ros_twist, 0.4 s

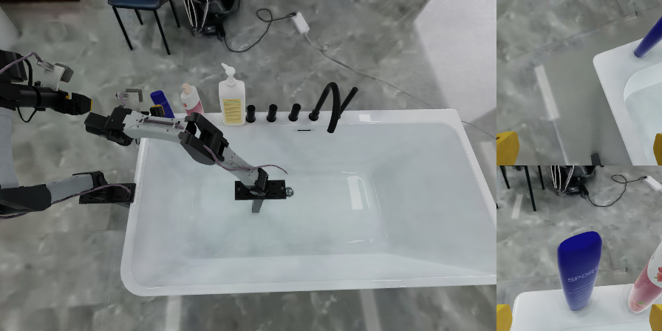R 261 103 687, 90 -10 -43, -9 -100 4, 80. L 238 289 767, 55 -20 -81, -34 -94 0, 80. Camera -235 -241 1383, 35 -2 -94, -3 -100 1

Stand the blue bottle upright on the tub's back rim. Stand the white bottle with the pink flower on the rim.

right_twist: {linear: {x: 0.001, y: -0.001, z: -0.002}, angular: {x: 0.01, y: 0.00, z: 0.00}}
right_gripper: {position: 0.080}
left_twist: {linear: {x: 0.000, y: 0.000, z: 0.000}, angular: {x: 0.00, y: 0.00, z: 0.00}}
left_gripper: {position: 0.080}
